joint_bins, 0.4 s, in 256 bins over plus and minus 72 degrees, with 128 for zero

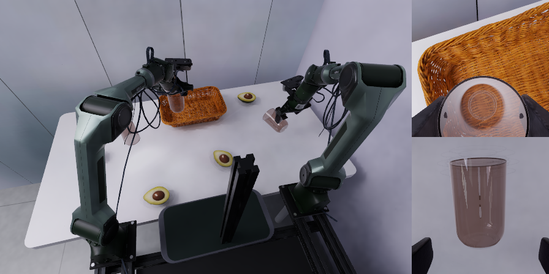R joints -18 97 -55 10 42 -43, 317 -387 99, 18 5 -98, 30 -95 0, 96. L joints -29 123 -103 11 44 -19, 488 46 156, 48 -17 -86, -30 -95 2, 68. Camera -202 70 727, 60 -13 -79, -22 -98 0

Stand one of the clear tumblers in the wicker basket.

130 142 132 133 111 122 241 128 130 134 131 119 125 158
